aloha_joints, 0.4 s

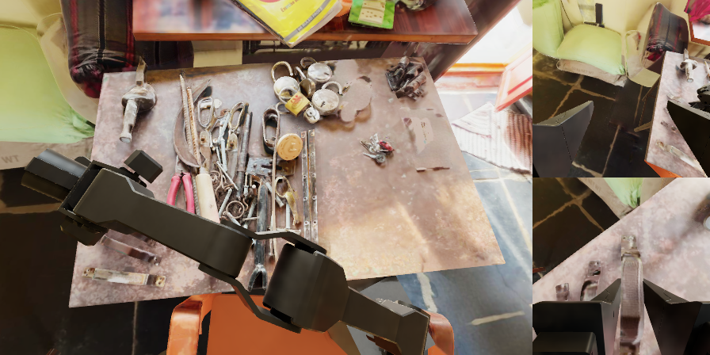R joints 43 140 118 -37 6 11, 450 83 40, 46 28 -84, 51 -86 -1, 18. L joints 0 71 75 -43 0 0, 360 314 276, 77 1 -64, 1 -100 0, 86. Camera 188 -131 564, 30 -15 -94, -41 -91 1
[0.007, 1.238, 1.306, -0.757, 0.000, -0.001, 1.00, 0.751, 2.437, 2.064, -0.637, 0.112, 0.189, 0.22]

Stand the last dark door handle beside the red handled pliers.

[0.007, 1.238, 1.306, -0.757, 0.000, -0.001, 1.00, 0.752, 2.434, 2.023, -0.596, 0.119, 0.191, 0.00]
